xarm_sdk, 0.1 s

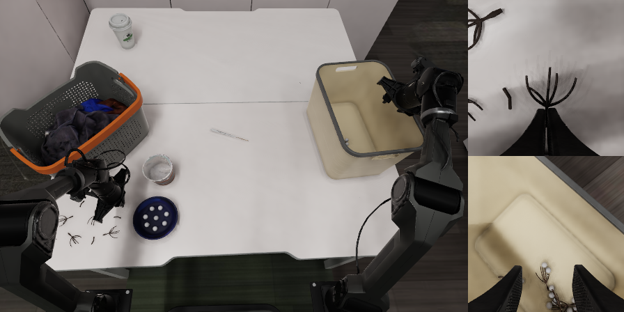R 494 -501 255, 46 -18 -87, -64 -75 -18, 39. L 289 312 37, -2 -1 -100, 95 -32 -2, 2. Camera -2 -2 866, 48 -5 -88, -3 -100 3
right.set_servo_cartesian([493.6, -500.9, 255.5, -168.2, -27.2, -46.1])
right.set_gripper_position(330)
left.set_servo_cartesian([289.4, 311.6, 37.3, -179.0, 0.8, 71.6])
left.set_gripper_position(14)

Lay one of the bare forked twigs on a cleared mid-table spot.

right.set_servo_cartesian([493.6, -500.9, 255.7, -168.2, -27.2, -46.1])
right.set_gripper_position(341)
left.set_servo_cartesian([289.4, 309.6, 40.5, -178.8, 0.8, 71.3])
left.set_gripper_position(0)
